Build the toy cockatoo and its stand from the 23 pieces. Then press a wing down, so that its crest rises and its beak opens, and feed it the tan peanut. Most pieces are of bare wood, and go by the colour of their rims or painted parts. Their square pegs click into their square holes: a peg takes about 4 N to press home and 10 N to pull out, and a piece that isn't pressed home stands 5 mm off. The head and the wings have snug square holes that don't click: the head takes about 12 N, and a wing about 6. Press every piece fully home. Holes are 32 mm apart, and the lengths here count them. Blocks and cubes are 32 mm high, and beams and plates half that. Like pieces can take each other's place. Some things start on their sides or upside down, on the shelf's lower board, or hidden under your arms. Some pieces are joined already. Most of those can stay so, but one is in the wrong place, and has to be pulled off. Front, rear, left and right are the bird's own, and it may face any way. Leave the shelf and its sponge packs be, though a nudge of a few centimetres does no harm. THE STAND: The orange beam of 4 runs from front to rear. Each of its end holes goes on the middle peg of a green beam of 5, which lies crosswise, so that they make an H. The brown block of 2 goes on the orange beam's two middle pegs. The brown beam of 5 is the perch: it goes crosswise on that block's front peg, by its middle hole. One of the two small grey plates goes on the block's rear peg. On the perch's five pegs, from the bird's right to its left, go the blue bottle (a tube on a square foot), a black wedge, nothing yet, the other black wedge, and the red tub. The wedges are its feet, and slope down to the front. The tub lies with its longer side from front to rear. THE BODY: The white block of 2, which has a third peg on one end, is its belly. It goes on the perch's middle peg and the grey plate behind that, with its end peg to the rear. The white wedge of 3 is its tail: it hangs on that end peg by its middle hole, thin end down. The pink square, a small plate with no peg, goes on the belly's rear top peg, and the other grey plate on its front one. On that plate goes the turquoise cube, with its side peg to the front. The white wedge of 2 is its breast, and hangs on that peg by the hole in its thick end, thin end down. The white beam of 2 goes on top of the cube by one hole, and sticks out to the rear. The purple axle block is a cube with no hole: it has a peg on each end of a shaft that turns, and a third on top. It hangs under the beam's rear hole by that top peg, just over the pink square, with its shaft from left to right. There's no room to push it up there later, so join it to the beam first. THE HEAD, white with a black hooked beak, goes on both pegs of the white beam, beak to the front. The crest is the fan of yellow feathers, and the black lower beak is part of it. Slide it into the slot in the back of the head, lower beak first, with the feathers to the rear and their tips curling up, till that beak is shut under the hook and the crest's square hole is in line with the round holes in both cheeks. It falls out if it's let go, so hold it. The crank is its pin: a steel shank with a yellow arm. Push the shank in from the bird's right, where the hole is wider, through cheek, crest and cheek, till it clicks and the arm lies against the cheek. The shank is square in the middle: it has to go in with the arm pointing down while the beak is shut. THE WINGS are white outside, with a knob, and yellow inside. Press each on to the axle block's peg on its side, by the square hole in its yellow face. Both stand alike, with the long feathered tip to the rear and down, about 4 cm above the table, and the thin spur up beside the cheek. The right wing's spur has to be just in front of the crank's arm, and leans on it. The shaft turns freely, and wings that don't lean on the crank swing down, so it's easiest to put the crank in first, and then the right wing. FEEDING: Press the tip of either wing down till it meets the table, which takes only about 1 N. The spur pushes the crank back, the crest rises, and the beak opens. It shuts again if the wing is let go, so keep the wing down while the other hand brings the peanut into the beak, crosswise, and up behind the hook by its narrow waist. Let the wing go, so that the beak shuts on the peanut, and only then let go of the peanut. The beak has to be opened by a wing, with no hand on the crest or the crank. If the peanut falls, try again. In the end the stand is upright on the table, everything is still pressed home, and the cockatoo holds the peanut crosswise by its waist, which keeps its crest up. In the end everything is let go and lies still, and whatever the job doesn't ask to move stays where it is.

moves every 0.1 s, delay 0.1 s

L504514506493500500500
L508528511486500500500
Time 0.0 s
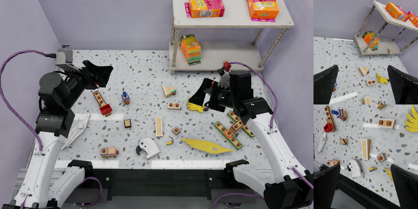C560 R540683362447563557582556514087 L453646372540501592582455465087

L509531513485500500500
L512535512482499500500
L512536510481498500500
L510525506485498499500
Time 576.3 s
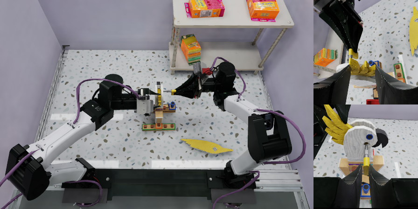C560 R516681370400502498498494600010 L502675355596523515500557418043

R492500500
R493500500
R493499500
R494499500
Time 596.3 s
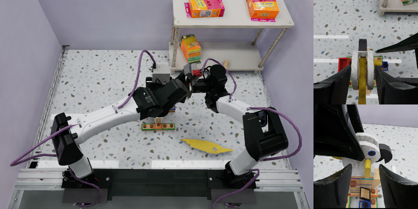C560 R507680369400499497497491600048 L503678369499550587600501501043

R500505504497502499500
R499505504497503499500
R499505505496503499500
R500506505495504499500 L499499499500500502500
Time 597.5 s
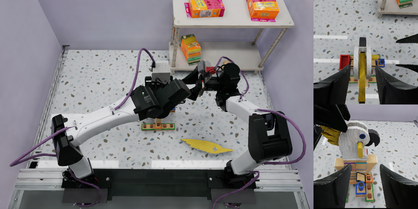C560 R520678373400500505505493600049 L503671365499549587600500501045

R522501528484524496500 L495462485498501504500
R525500533484528495500 L493459488497501507500
R522499531487525495500 L491475491496500510500
R523501529487525495500 L480487500492500517500
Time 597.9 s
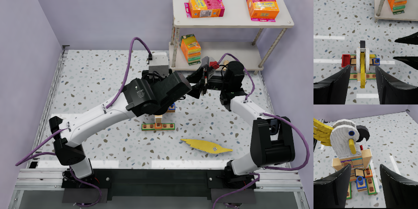C560 R524678378402503518519504598049 L502656362501548588600495501045

R524504527487525494500 L468497507488501522500
R524505525488523494500 L467500510487501522500
R526503523489524494500 L462507514485503522500
R527503521490523493500 L462515514483505522500
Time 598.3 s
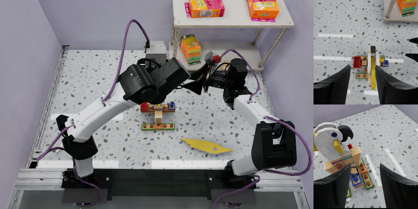C560 R528678383406509534535513593049 L496650365493552585600506504045

R529504519490523493500 L463521514481507521500
R531504518489524493500 L463522514480507519500
R533505516489524492500 L464524512479508518500
R532505514489523492500 L468524509480509517500
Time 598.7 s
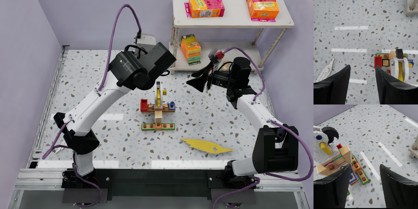C560 R533678387414516548550518585049 L482653371483560578597522504045

R534505512489523492500 L467526505479510516500
R536506510489524491500 L465529501477510515500
R535507507489523491500 L465527498478509513500
R536507504489523491500 L463522495479509510500
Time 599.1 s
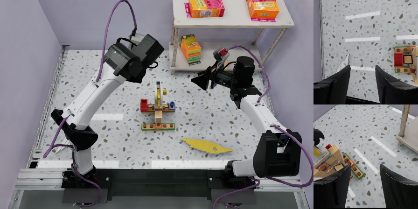C560 R540679390423524559564522573049 L470660376475569568593537496045

R537507502489522490500 L461519493479510508500
R538507501488522490500 L461518492480510506500
R539507498488522490500 L461519492480510504500
R539508496488522490500 L464522492480510503500
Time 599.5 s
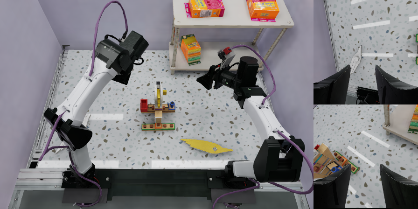C560 R546681391435534568576524560049 L456666376469578555589544487045

R540509493488522490500 L466523493480511502500
R533507494491518491500 L479516495485510500500
R533506492491517491500 L480517493485510498500
R534505489490518491500 L479518492486510496500
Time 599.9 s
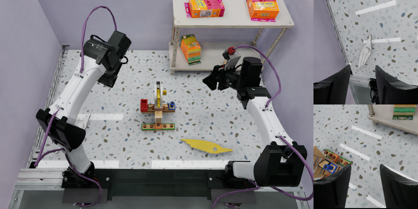C560 R553683390448543573585523547049 L444672375467584542586545477045

R538505487489519490500 L472523489483510496500
R533503489491517491500 L478517491487509496500
R534503486491517491500 L481517491487510495500
R535505482490517490500 L482520489487511493500
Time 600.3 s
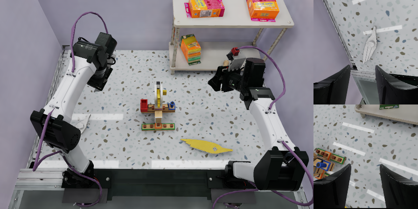C560 R559684388459551576591521536049 L434678372468589531586541469045

R538505479489519489500 L477525485485511492500
R533502482491516491500 L482519488488509493500
R533502480490516490500 L484520488489510492500
R534504477489517490500 L486522487489511490500
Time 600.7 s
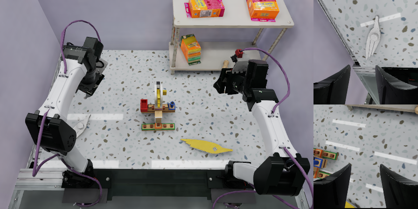C560 R566685384470558576595517524049 L424684368471593521585535461045

R538505473488518489500 L481529482487511488500
R533503476490515490500 L486521486490508490500
R531502476490515490500 L490523487492509489500
R529502476490514490500 L493526487493510488500
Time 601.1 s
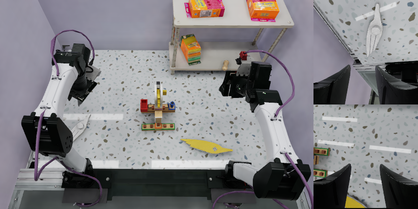C560 R572686380482564574598513513049 L416691364477597511586526455045

R530502474490514490500 L489533482492510486500
R526501477492512491500 L492525486493508488500
R525500478492512492500 L496527490495508487500
R524500478492511492500 L500531492497509487500
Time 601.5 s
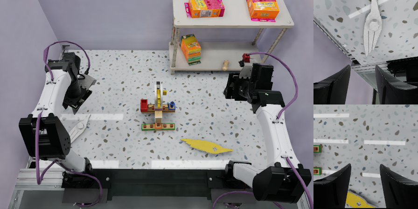C560 R576686376490569572599509505049 L410700358483599504586517451045

R525500477492511492500 L498539487496509485500
R523500480493510492500 L499530490497507488500
R522499479493510492500 L502530495499507489500
R521499480493510492500 L505531500501507490500
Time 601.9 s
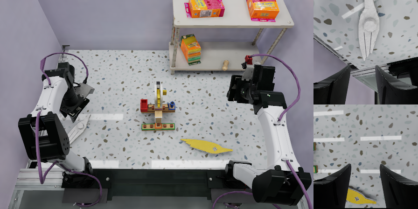C560 R579687372496572569600506499049 L407710353490600499585508448045

R520498481494509493500 L507530498500506490500
R519498481494508493500 L507529499500505491500
R518498483495508493500 L507525502501504492500
R517498484495508493500 L508525503501504492500
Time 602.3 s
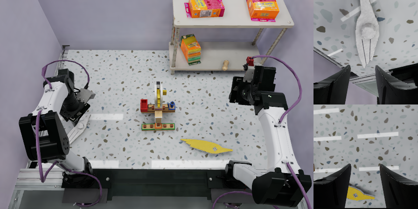C560 R581687370501574567600503496049 L406718352493600499583505445045

R516498486495507494500 L508518502500503492500
R515498487495506494500 L508516502499503492500
R514498487496506495500 L509516501498503493500
R514498488496505495500 L510518499497503493500
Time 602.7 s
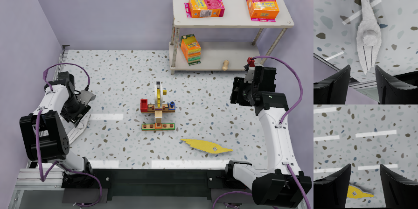C560 R582687369503575566600502494049 L406722353494600503583507445045

R514498488496505495500 L510519497496503492500
R514498488496505495500 L510518498496503492500
R513498489496505495500 L510518498497503493500
R512498489496505495500 L510516497497502493500
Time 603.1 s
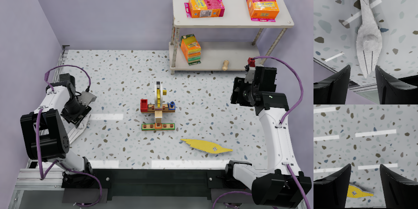C560 R582687368503575566600502493049 L406725353494600503583506444045

R513497490497505495500 L510514497497502493500
R513497490497505495500 L510512498497502493500
R512497490497505495500 L509510498496502493500
R512497490497505495500 L510510496496502493500
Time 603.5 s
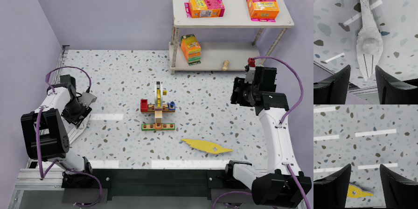C560 R582687368504576565600502493049 L406727354494600504583507444045

R512497490497505495500 L510509495495502492500
R512497490497504495500 L510508495496502493500
R512497490497504495500 L510508495496502493500
R511497491497504495500 L510508495496502493500
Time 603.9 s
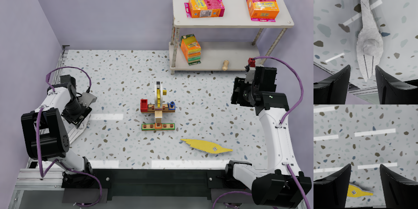C560 R583687368505576565600501492049 L406727354494600504583507444045

R510499492497503496500 L510508495496502493500
R510499493497503496500 L510508495496502493500
R509499493497503496500 L510508495496502493500
R509499493497503496500 L509507495496502493500
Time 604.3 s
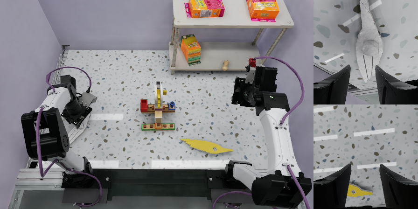C560 R583687367506576565600500491049 L406728354495600503583506444045

R509499493498503496500 L507505496496502495500
R508500494498503496500 L504502497498501497500
R508500494498503497500 L503500498
R508500494498503497500 L502499498
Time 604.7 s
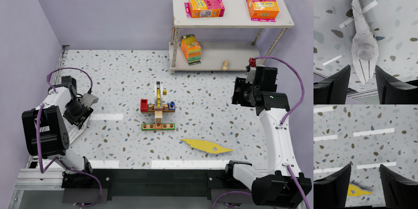C560 R583686367506576565600500491049 L408729353499600501582502443045

R508500494497503497500 L502499498
R508500494497502497500 L502499498
R508500494497502497500 L502499498
R508500494498502497500 L502499498
R508500494498502497500 L501499498
R507500494498502497500 L501499498
R507500494497502497500 L501499498
R507500494498502497500
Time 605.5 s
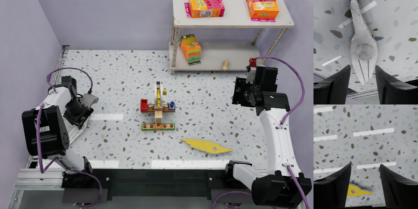C560 R584686367506576565600500491049 L408729353500600501582501443045

R507500494498502497500
R507500494498502497500
R507500494498502497500
R507500494498502497500 L500501499499501500535
R507500494498502497500 L500503500500500500535
R506500495498502497500 L500508500500500500525
R504500497 L500513500
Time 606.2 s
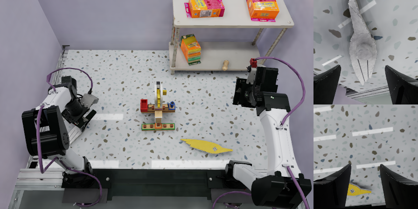C560 R585687366508576564599499489049 L408729353500600501582500443079

R502500499 L500517501
L500517504
L499515506
L499511507
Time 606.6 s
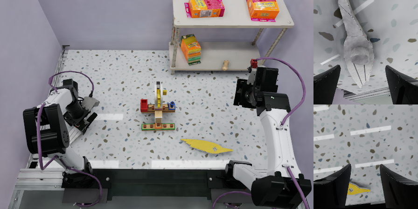C560 R585687366510577563599497488049 L408733351500600498582498443079

L499510507
L499511506
L499512505
L499510505
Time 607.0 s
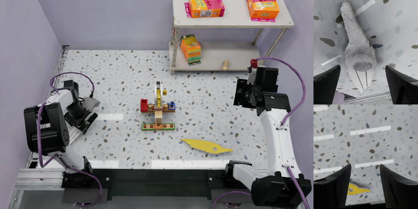C560 R586687366510577563599497488049 L408736352500600499582499443079

L499507505
L499504505
L499503505
L499503504
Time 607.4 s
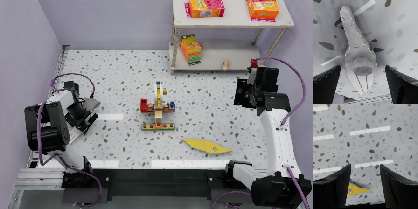C560 R586686366510577563599497488049 L408737352500600499582500443079

L499503503
L500502503
L500502503
L500502503
L500502503
L499502503
L499502503
L500502503
L500502502
L500502501
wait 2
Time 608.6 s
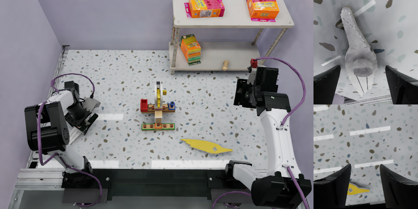C560 R586686366510577563599497488049 L408737352500600500582500443079

hold
hold
hold
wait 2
L500500500500500500460
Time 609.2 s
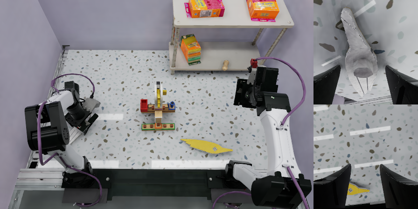C560 R586686366510577563599497488049 L408738352500600500582500443079

L500500500500500500460
L500500500500500500460
L500500500500500500460
L500499500500500500460
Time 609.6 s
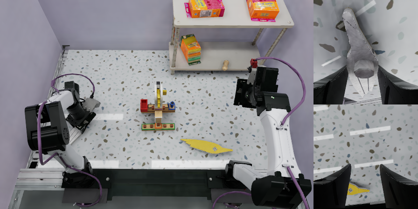C560 R586687366510577563599497488049 L408738352500600500582500443051

L500499500500500500460
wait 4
L500489500
L501478500
L503459501
L506441503
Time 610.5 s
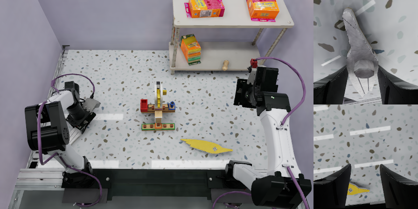C560 R586687366510577563599497488049 L408737352500600499582499443051

L510425505503501501490
L517419500
L530426484499506500490
L538434472496509500490
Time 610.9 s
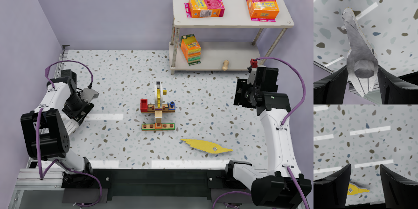C560 R586687366510577563599497488049 L411719356499600504581503441051

L543454463496512500490
L542468461496513500490
L539480463498513500490
L537490463498512500490
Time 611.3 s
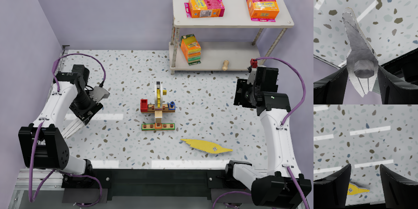C560 R586687366510577563599497488049 L424706349500600502570502429051

L536498462497512501490
L536501462498512501490
L535502464499511501490
L533503464500510500490
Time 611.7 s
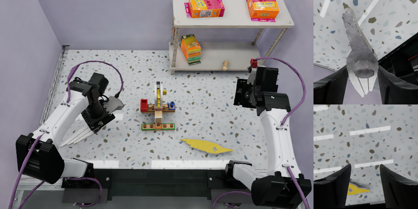C560 R586687366510577563599497488049 L436706339500600500556500417051

L532503465500509500490
L531505465500509500490
L532506466501509500490
L532508467501509500490
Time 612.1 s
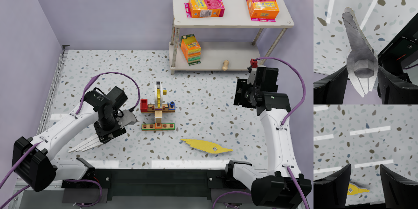C560 R586687366510577563599497488049 L447708329499600499541499409051

L533509469502509499490
L534510472502509498490
L534512473502508498490
L536517482502508498490
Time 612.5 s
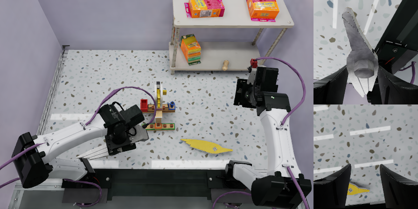C560 R586687366510577563599497488049 L457711318499600499526499403051

L539523490501509499490
L539525497501508499490
L535526512501506498490
L532524524502504496490
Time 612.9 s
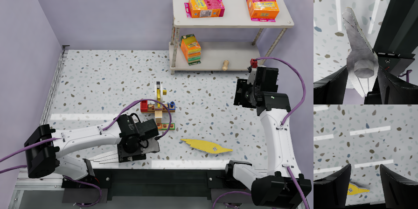C560 R586687366510577563599497488049 L467718314496600498514499401051

L529522534503504495490
L528521540503504495490
L527518541503504495490
L524510534504503494490
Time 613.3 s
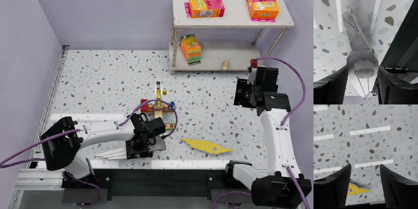C560 R586687366510577563599497488049 L472727321495600497512497401051

L521506529504503494490
L517503523504503495490
L515506521503502496490
L513509519503502497490
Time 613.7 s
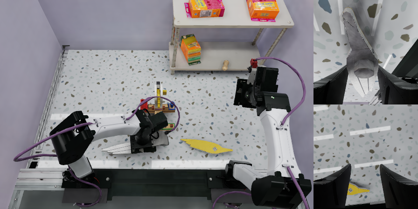C560 R586687366510577563599497488049 L476731327497600498511498401051

L512509516503501497490
L511505514503501496490
L509504511503501497490
L507504509503501497490
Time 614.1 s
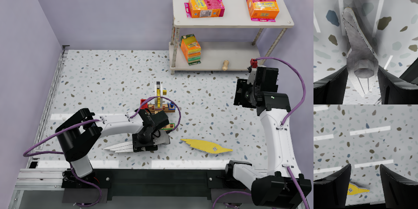C560 R586687366510577563599497488049 L477735330498600498510498401051

L505505507
L503506506
L501507504
L500507503
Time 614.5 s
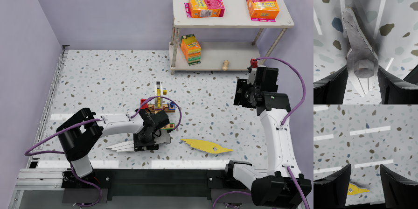C560 R586687366510577563599497488049 L479736331500600499509499400051

L499506503
L499504503
L499502503
L499502503
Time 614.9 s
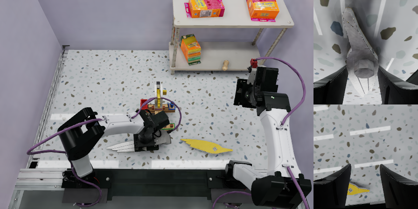C560 R586687366510577563599497488049 L479737331500600499509499400051

L499501503
L498501502
L498501502
L498501502
L498501502
L498501502
L498501502
L498500502
L499500502
L499500502
L499500502
L499500502
L499500502
L499500502
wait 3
R500500500500500500505 L500499501500500500514
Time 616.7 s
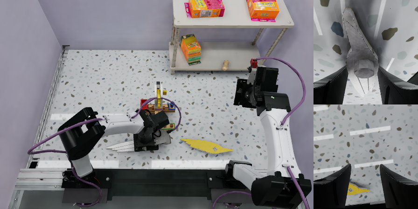C560 R586687366510577563599497488049 L479738331500600499509499400051

R500500500500500500505 L500499501500500500514
L500499500500500500514
L501500500
hold
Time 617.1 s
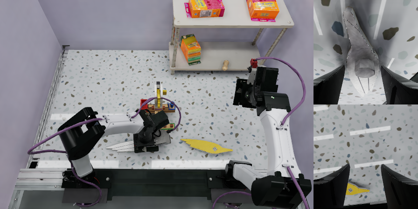C560 R586687366510577563599497488053 L479738331500600499509499400064

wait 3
L501499499
L494493498
L488487497
L482480497
L477474497
L476470497
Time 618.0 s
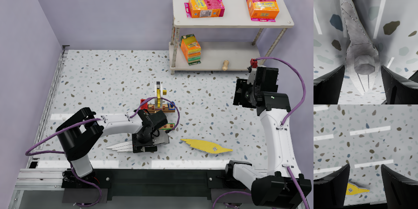C560 R586687366510577563599497488053 L476737331500600499509499400064

L474471495
L473473493
L472474492
L471474492
